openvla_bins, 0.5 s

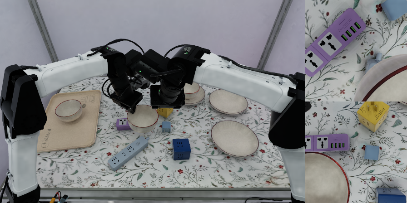R 36 9 645, -9 33 94, 100 1 10, 44. L -77 34 717, 18 65 74, 79 35 -50, 4. Camera 654, -2 -75 -66

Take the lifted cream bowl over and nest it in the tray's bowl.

162 105 166 134 130 131 119 73 120 142 127 107 108 0
